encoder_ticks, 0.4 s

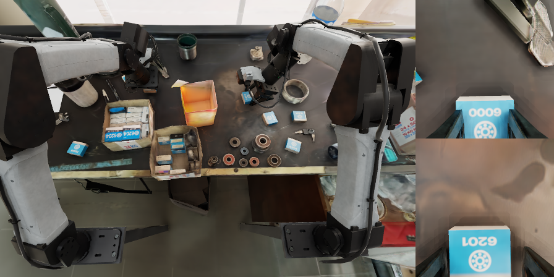R joints 8 142 116 -65 -25 -92, 458 -175 14, -7 42 -91, 99 17 0, 62. L joints -15 130 93 -29 -6 -13, 508 190 20, 43 -1 -90, -1 -100 0, 37. Camera 52 -2 548, 41 -3 -91, -2 -100 2
2139,3665,3373,1305,1764,1000,62,1875,3522,3109,1714,1977,1898,37

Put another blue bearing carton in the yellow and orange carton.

2146,3649,3351,1317,1768,1003,62,1875,3521,3108,1714,1977,1898,28
